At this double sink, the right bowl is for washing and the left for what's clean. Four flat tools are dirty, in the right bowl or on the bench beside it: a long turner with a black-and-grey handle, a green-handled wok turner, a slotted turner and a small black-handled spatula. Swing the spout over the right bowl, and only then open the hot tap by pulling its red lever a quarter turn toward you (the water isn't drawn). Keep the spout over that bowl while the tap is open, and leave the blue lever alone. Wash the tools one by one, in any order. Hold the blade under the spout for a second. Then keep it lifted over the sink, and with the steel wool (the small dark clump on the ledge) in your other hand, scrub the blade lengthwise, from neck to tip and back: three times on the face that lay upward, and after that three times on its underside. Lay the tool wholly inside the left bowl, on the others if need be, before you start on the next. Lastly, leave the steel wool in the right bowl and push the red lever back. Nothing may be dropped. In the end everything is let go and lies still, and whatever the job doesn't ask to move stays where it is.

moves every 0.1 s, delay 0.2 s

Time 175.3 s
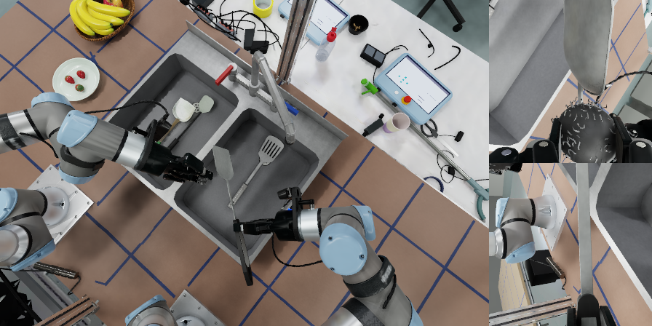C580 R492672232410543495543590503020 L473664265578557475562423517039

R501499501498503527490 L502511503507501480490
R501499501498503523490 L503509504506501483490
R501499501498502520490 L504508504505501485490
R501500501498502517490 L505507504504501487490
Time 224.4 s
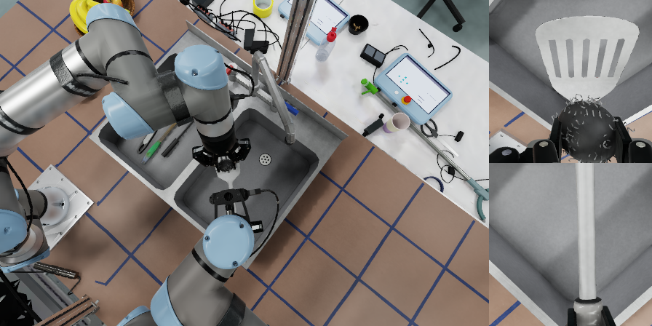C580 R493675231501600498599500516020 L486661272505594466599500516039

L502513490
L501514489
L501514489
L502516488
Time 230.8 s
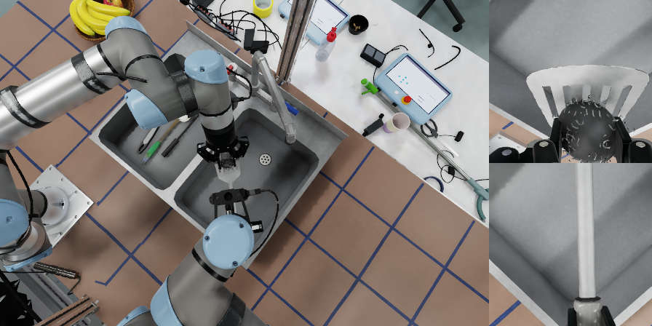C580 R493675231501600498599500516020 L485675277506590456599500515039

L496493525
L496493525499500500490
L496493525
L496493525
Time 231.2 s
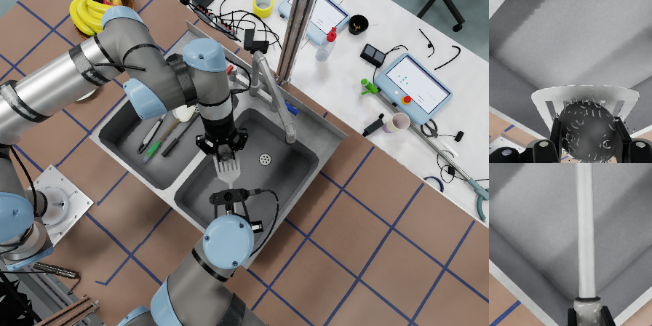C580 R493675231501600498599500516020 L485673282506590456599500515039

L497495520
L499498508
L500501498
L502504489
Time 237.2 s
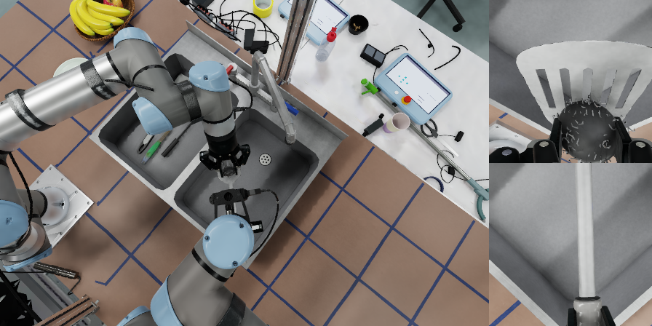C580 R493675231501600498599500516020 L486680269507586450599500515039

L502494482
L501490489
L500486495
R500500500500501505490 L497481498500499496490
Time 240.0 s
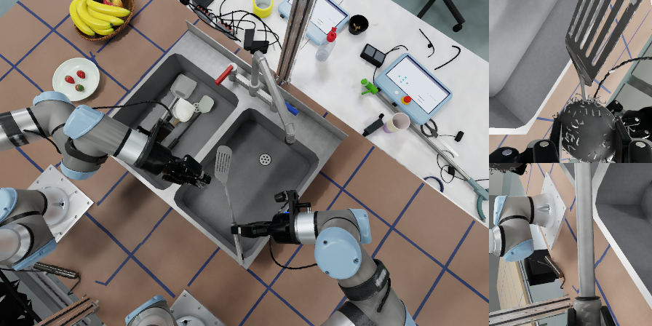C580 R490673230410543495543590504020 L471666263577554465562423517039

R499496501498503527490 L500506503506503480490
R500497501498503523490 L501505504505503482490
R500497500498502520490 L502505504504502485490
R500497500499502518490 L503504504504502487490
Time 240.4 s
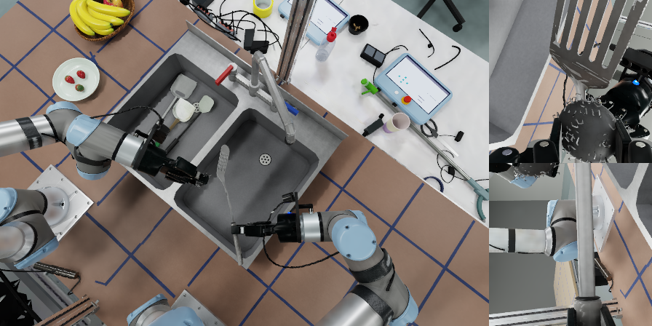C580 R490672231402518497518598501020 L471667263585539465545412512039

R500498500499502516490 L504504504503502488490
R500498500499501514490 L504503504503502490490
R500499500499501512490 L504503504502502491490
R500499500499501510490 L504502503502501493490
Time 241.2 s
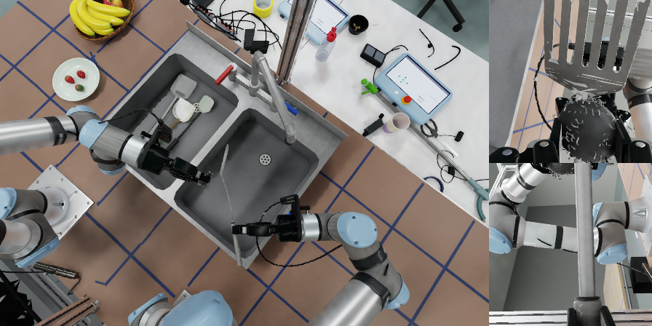C580 R490671231400494499494600499020 L473669264590525464529404506039

R500499500499501506490 L504500504501501496490
R500499500499501506490 L504500504501501496490
R500500500499501506490 L504500503501501496490
R500500500500500506490 L504500503501501495490
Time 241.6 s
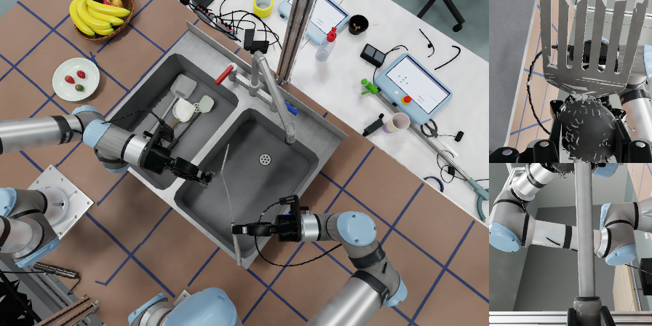C580 R490671231401490500490599499020 L474669265590522463525403505039

R500500500500500506490 L503500503501500495490
R500499500500500506490 L503500503502500495490
R500499500499500505490 L503500503501500496490
R499499500499500504490 L502500503
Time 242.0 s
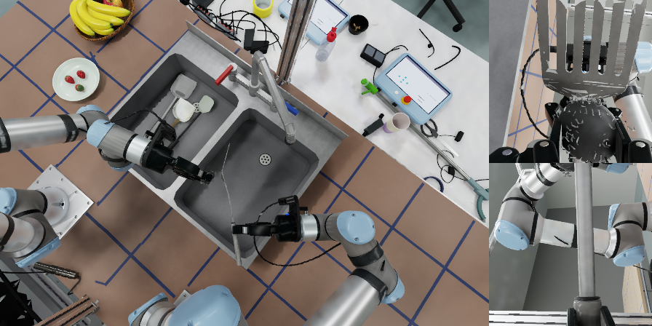C580 R490671231401485500485599499020 L475669265591518462521402504039

L502499502
L501499502
L501499502
L500499502
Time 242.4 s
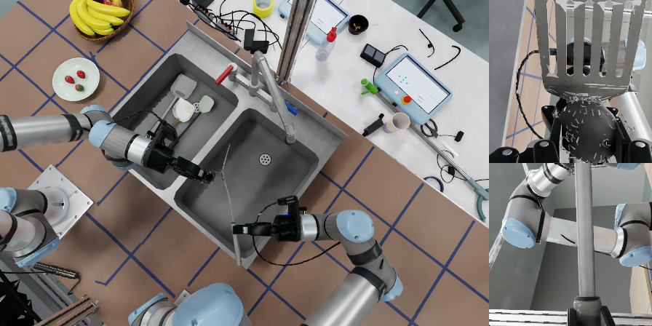C580 R490671231402482500482598498020 L475670265591517462519402504039

L500499502
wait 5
L505501496
L509502492
L513504488
L514505486501499500490
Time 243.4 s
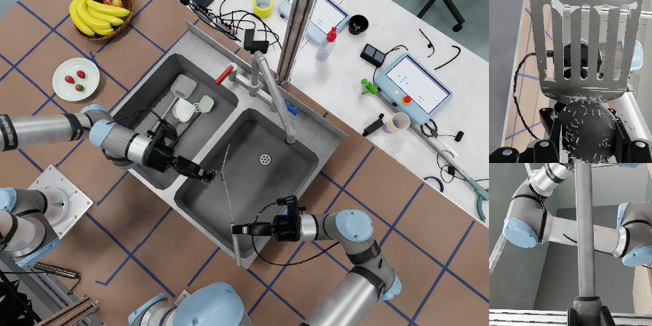C580 R489671231402481500481598498020 L476669266591516463519402503039

L515505490500502500490
L516504494499505500490
L511503503499506500490
L507502510499505500490
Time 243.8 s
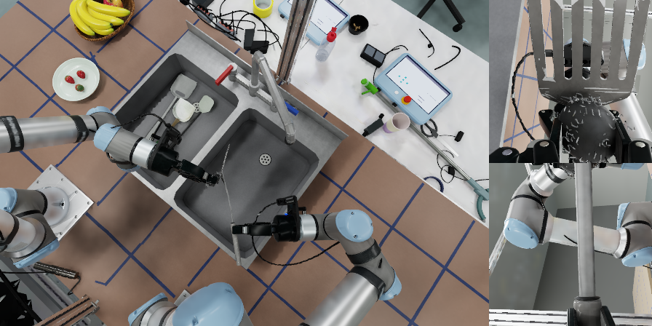C580 R489671231402481500481598498020 L479670263591516462519402503039

L502502513500504500490
L502502519
L502502521
L503502521
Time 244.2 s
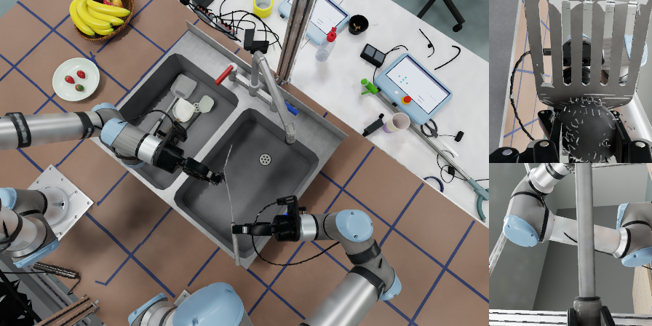C580 R489671231402481500481598498020 L481671265590516459519402503039

L505503522
L506503522
L507503523
L508503523
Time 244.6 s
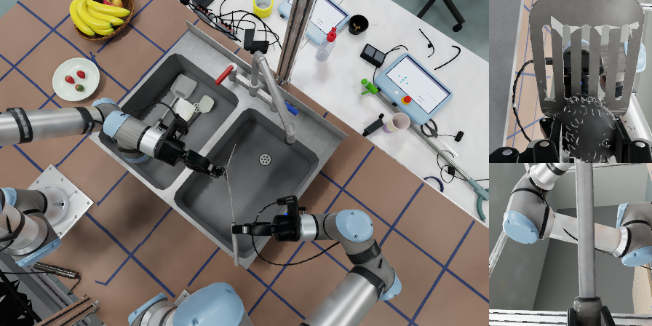C580 R489671231402481500481598498020 L481671270589516458518402502039

L508503523
L508503523499501500490
L507503521
L507503521
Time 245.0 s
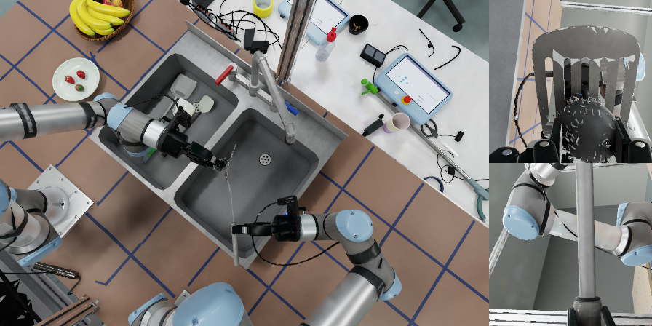C580 R489671231402481500481598498020 L483671275589516458519402502039

L508503521
L508503522
L508503523
L508503523
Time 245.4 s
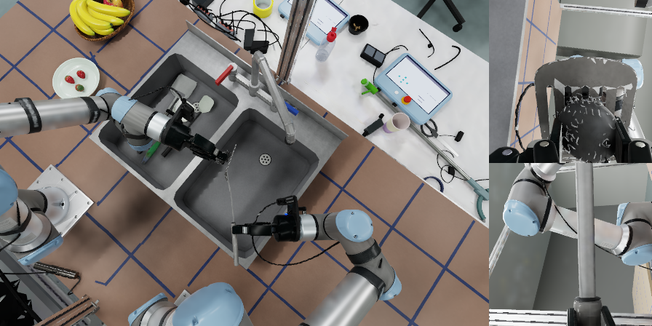C580 R489671231402481500481598498020 L485672281589515457518402503039

L508503523
L508503521
L504502509
L500501498
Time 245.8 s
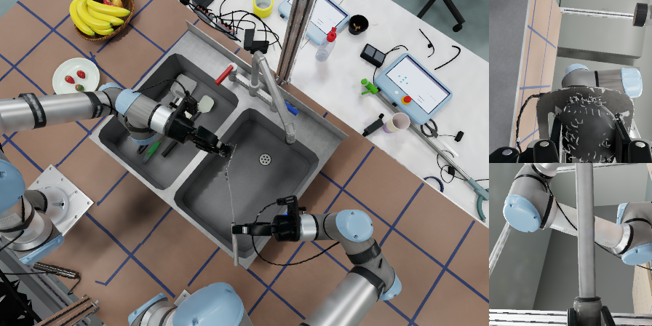C580 R489671231402481500481598498020 L487673287589515457518402503039

L497500488500501501490
L495500482
L494498477
L493498475
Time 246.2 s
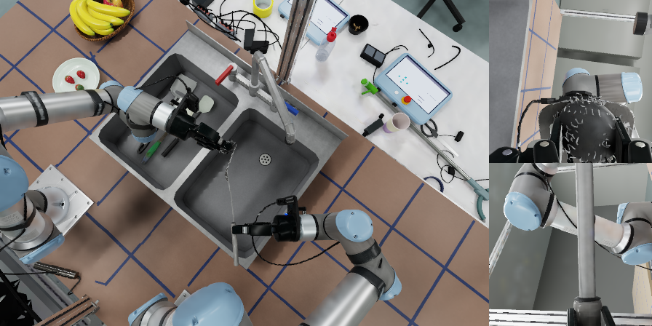C580 R489671231402481500481598498020 L487673287589515457519402503039

L494498478
L493497477
L493497477500501500490
L493497476
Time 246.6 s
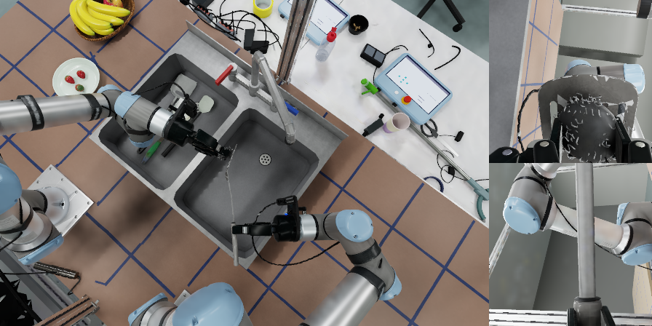C580 R489671231402481500481598498020 L486673282589516457519402503039

L492497475
L492497474
L492497474
L493498477
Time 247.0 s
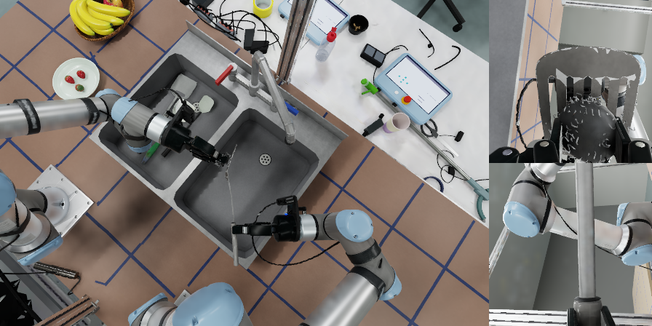C580 R489671231402481500481598498020 L484672277588516456519402503039

L494498477500501500490
L495498476
L495498476
L498499475
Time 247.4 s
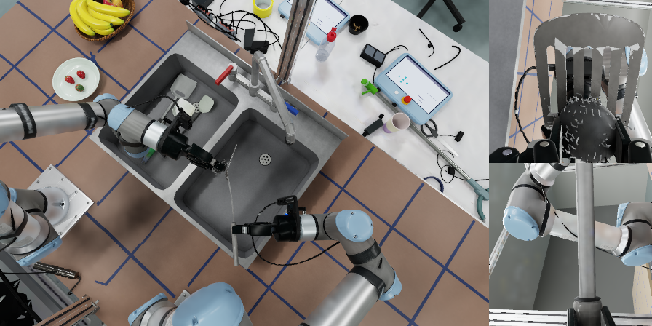C580 R489671231402481500481598498020 L482672272588516456519402503039

L501499475
L503499477
L502500489499501500490
L500500500
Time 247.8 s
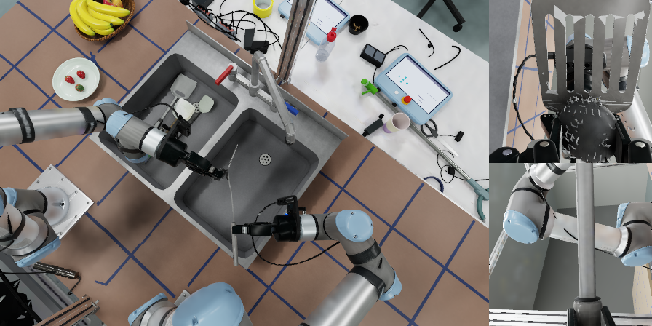C580 R489671231402481500481598498020 L482671267588516455519402503039

L499500507
L501501514
L502502519
L504502520
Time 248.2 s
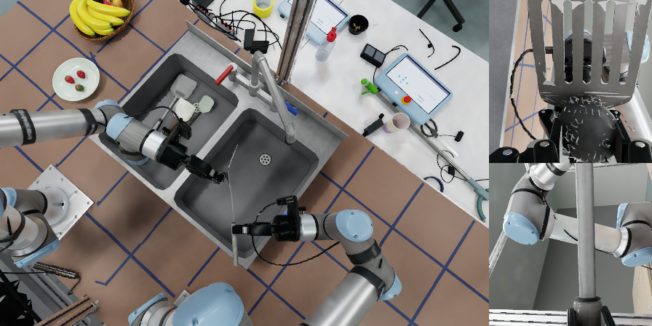C580 R489671231402481500481598498020 L482671266588516455519402503039

L506502521500501500490
L507503522
L508503523
L509503523
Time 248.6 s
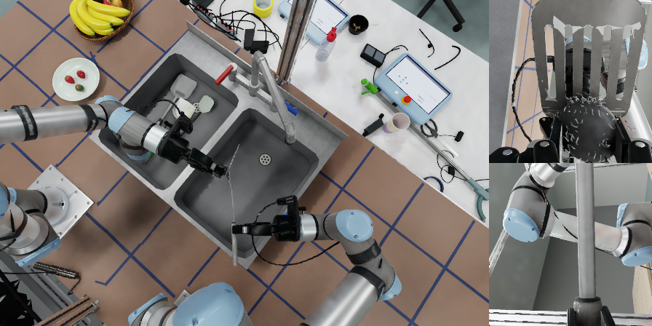C580 R489671231402481500481598498020 L483671270588515454519402503039

L509503523
L509503523
L508503520
L508503520
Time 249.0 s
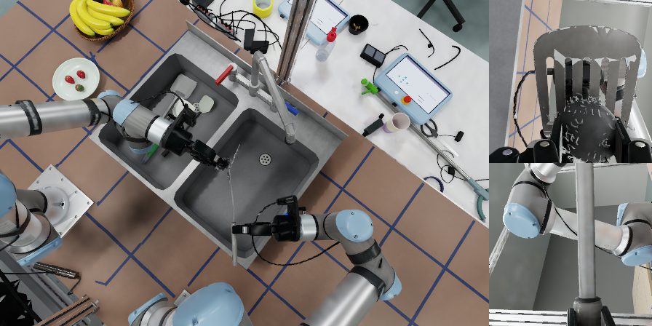C580 R489671231402481500481598498020 L485672276587515454519402503039

L509503520
L509504521500501500490
L509504522
L509504523
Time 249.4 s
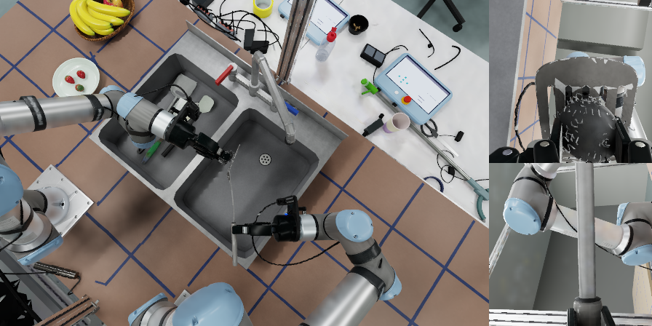C580 R489671231402481500481598498020 L487672281587515454519402503038

L509504523
L509503521
L505502509
L500501498
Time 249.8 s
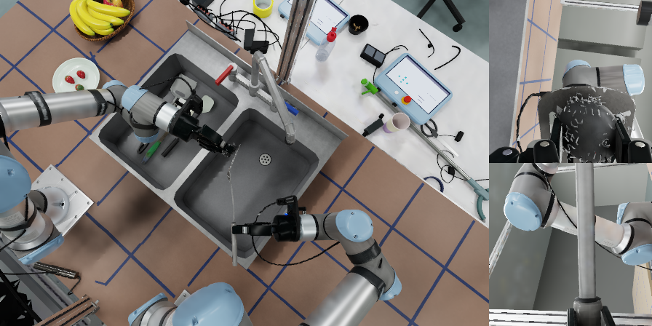C580 R489671231402481500481598498020 L489673286587515453519402503038

L496500489
L494499482499501500490
L492498477
L492497475
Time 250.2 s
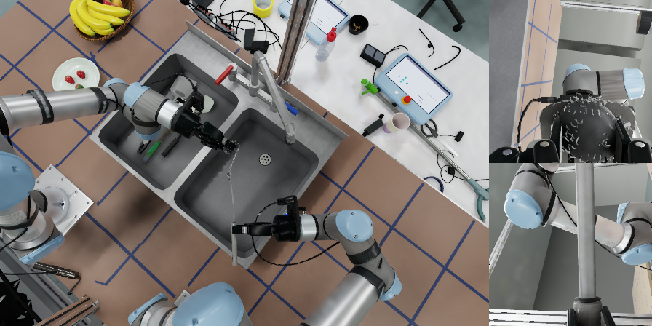C580 R489671231402481500481598498020 L490674287587515453519402503038

L493497478
L493497478
L492497477
L492497476500501500490
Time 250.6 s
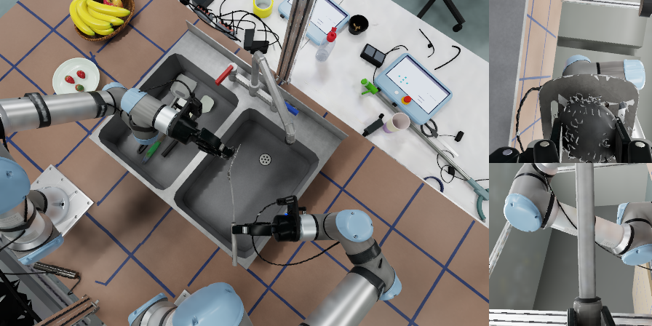C580 R489671231402481500481598498020 L488673283587515453519402503038

L491497475
L491497474
L491497474
L492497477
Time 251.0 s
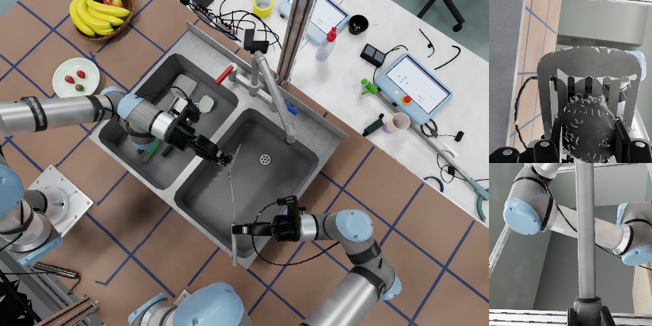C580 R489671231402481500481598498020 L486673278587515452519402503038

L493497477
L494498477
L495498477500501500490
L498498476
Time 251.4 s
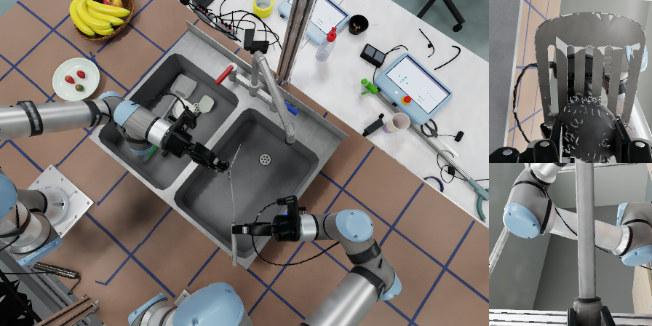C580 R489671231402481500481598498020 L484672272586515452519402503038

L500499475
L502499477
L501499488
L500500499500501500490
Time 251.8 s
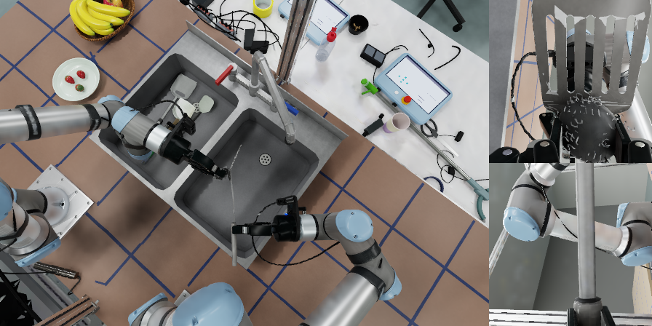C580 R489671231402481500481598498020 L483672267586515451519402503038

L500500507
L501500513
L503501519
L504502520
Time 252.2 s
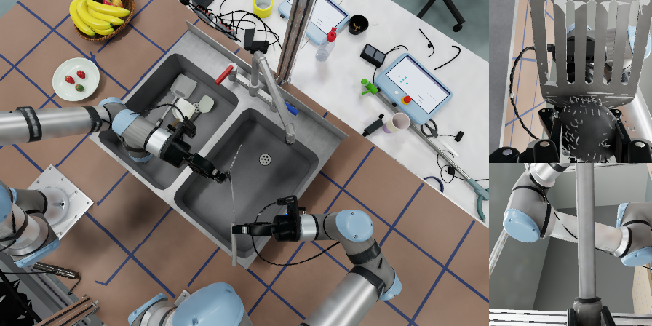C580 R489671231402481500481598498020 L484672266586515451519402503038

L506503521500501500490
L508503522
L509503522
L510503522
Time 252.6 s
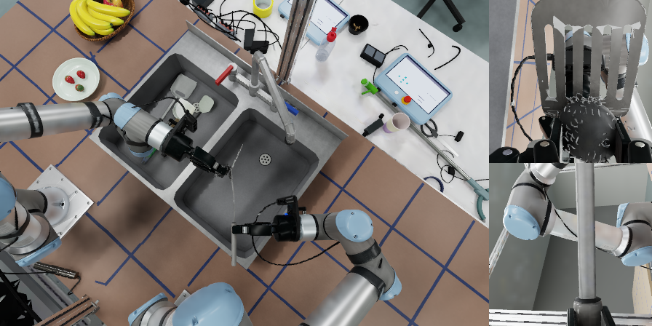C580 R489671231402481500481598498020 L485672271586515450518402503038

L510503522
L510504522
L510503520
L510504520
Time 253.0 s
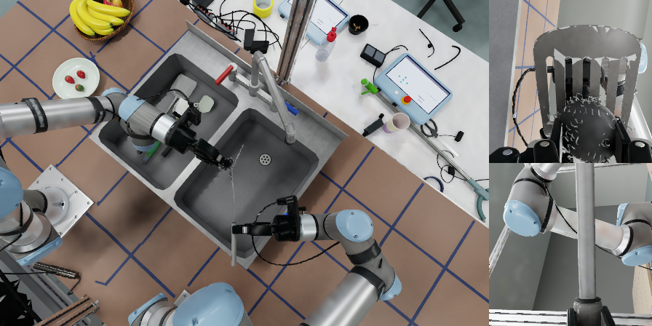C580 R489671231402481500481598498020 L487672276585515450518402503038

L510503521499501501490
L510504521
L510504522
L510504522
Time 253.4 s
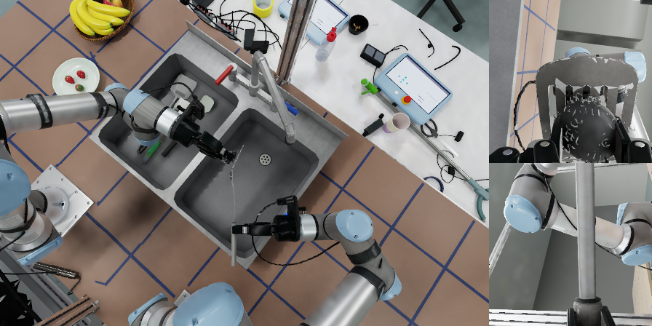C580 R489671231402481500481598498020 L489673281585515450518402503038

L510504522
L509503520
L505502509
L500501498
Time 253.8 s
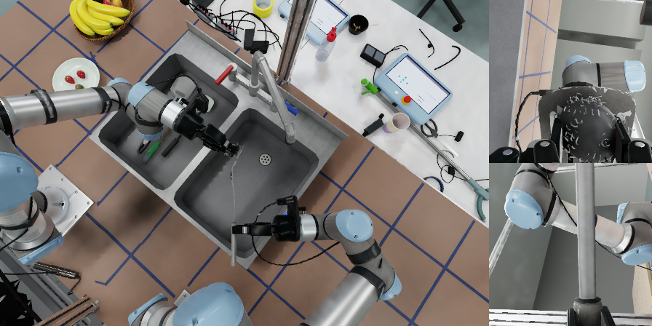C580 R489671231402481500481598498020 L492674287585515449519402503038

L496500489500501500490
L493499482
L491498478
L491496476
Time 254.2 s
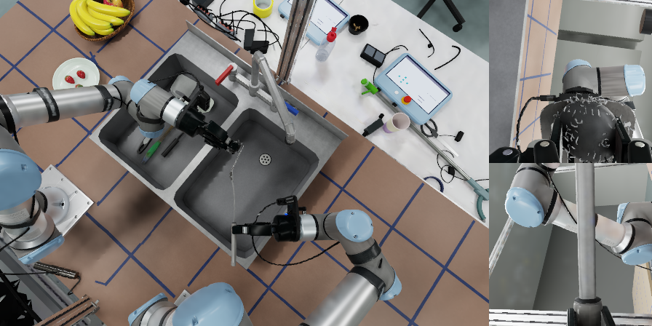C580 R489671231402481500481598498020 L492674287585515449519402503038

L492497478
L492497478
L492497477
L491497476
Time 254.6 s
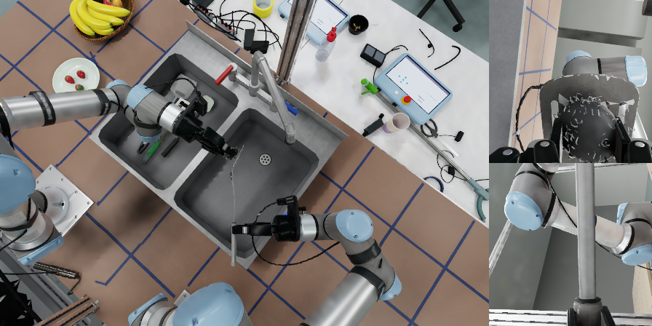C580 R489671231402481500481598498020 L490673282585515449519402503038

L491497475500501500490
L490497475
L490497475
L491497478
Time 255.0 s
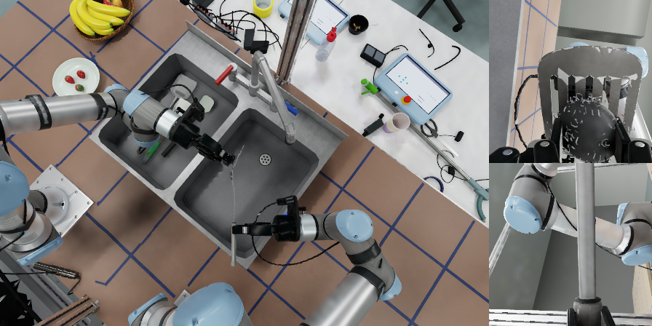C580 R489671231402481500481598498020 L488673277584515449519402503038

L492497477
L493497477
L494497477
L496498476500501500490
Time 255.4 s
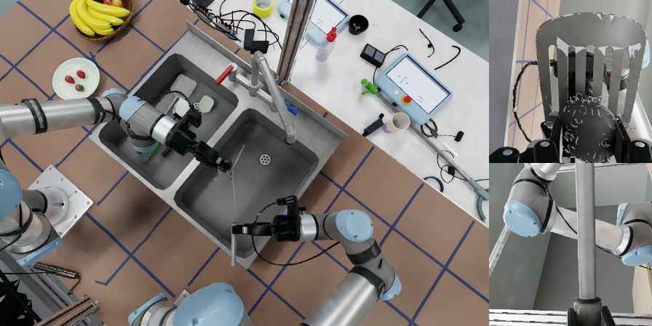C580 R489671231402481500481598498020 L486672272584515448519402503038

L499499475
L501499477
L489491488500500504490
L477483500501499508490
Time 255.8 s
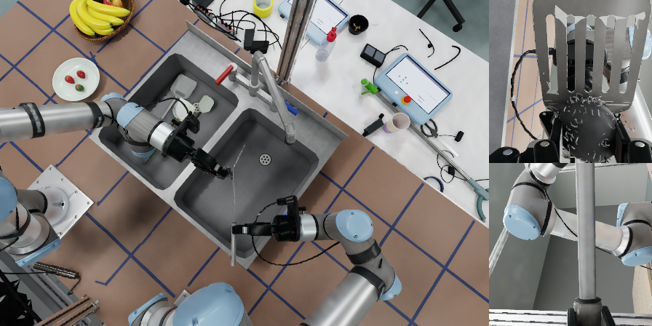C580 R489671231402481500481598498020 L485672268584515448519402503038

L460472513501498513490
L446464524502497517490
L436458529502496520490
L430456531503495522490
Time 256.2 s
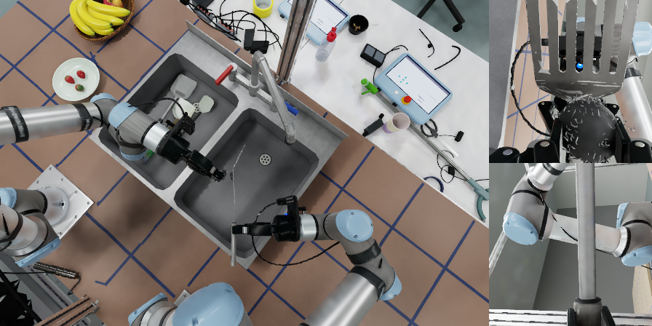C580 R489671231402481500481598498020 L481668267583520448524403503038

L444466523502496517490
L440465524502496518490
L437462525502496519490
L433458529502496521490
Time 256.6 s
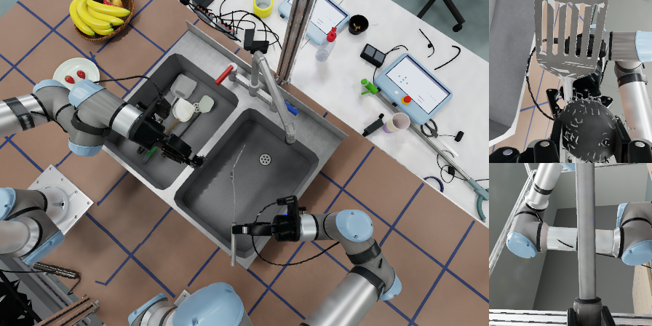C580 R489671231402481500481598498020 L467658275581534452539408502038

L429454531503496522490
L444464523502497517490
L442463523502497517490
L440461524502496518490
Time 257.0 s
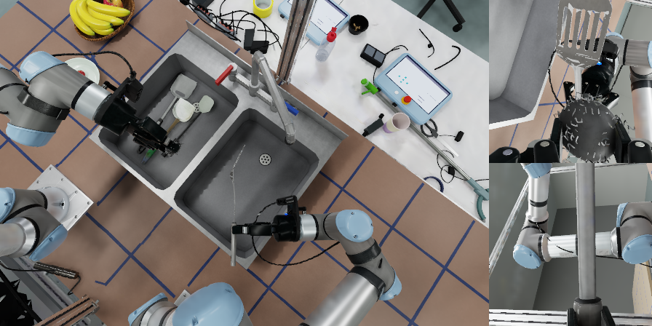C580 R489671231402481500481598498020 L452649282576548456554416502038

L435457528502496520490
L430454531503495522490
L427452532503495523490
L443462524502496517490
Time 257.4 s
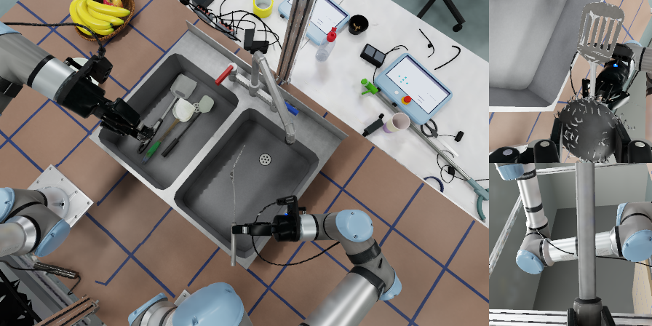C580 R489671231402481500481598498020 L438640289569559459566425502038

L443462524502496518490
L442461525502496518490
L436457529502496520490
L431454533502496522490
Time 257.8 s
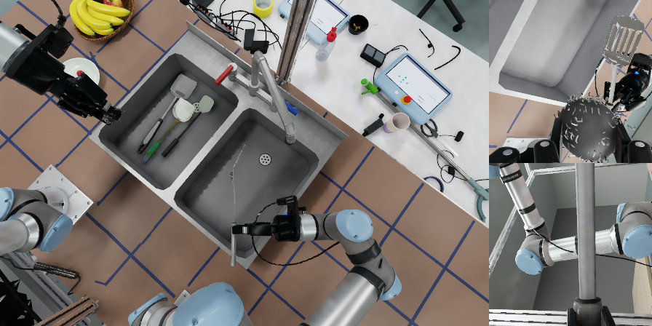C580 R489671231402481500481598498020 L423630297560571463577436504038

L428452534503495523490
L444463526502497517490
L461475517501498512490
L477486509501499507490
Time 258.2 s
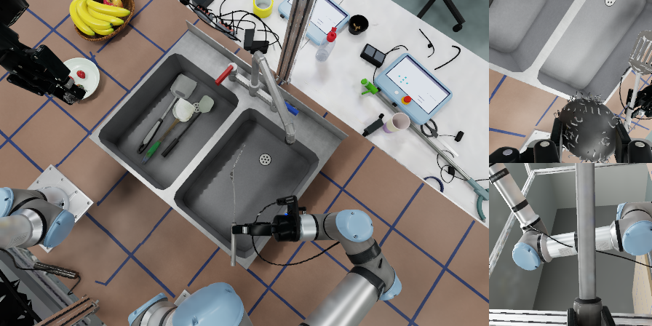C580 R489671231402481500481598498020 L406618306547582468588453506038

L489493504500499504490
L495497501
L498499500
hold
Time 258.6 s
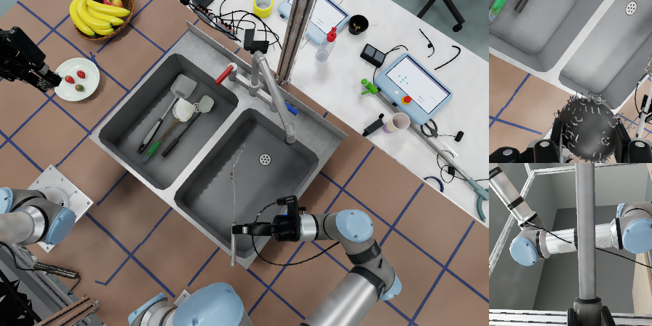C580 R489671231402481500481598498020 L401614308542585469590457506038

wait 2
R498501501500501492490
R496502501499501483490
R494503502499502475490
R492503502499502470490
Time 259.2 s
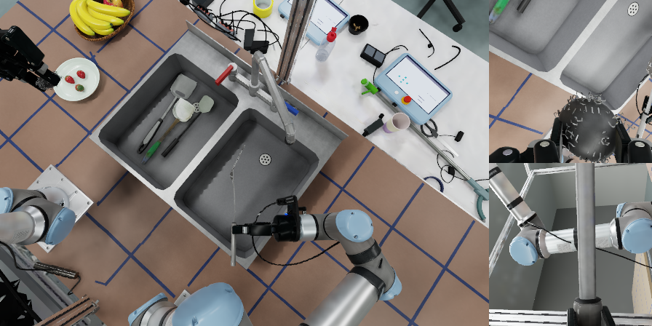C580 R489671231402483500483598498020 L400614308542585469591458507038

R492503502498503467490
R492503502498503466490
R492503502498503465490
R492503503498503465490
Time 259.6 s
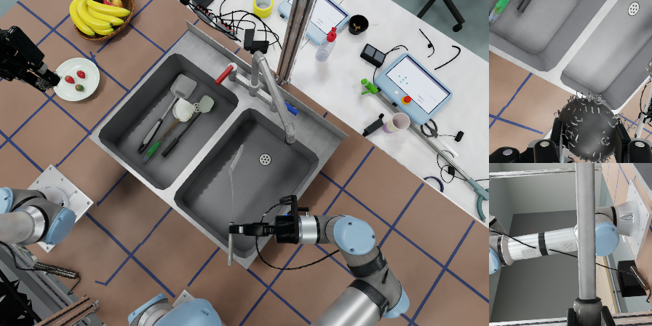C580 R487672231400506502506600497020 L400614308542585469591458507038

R492503503498503465490
R492503503498503465490
R492502502498502465490
R493502502498502466490
